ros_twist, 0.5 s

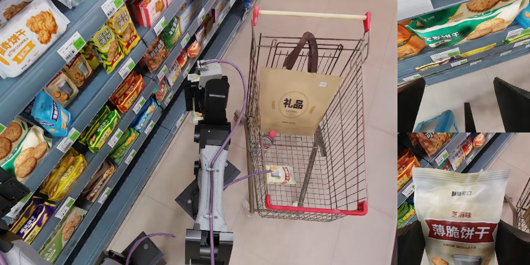R 189 -342 69, 77 -53 -36, -57 -82 -4, 74. L 271 225 181, 81 -1 -59, -1 -100 1, 87. Camera -125 2 744, 30 -31 -90, -72 -70 1

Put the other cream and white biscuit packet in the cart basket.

right_twist: {linear: {x: -0.114, y: -0.085, z: -0.038}, angular: {x: 0.12, y: 0.15, z: -0.36}}
right_gripper: {position: 0.069}
left_twist: {linear: {x: 0.000, y: 0.000, z: 0.000}, angular: {x: 0.00, y: 0.00, z: 0.00}}
left_gripper: {position: 0.087}
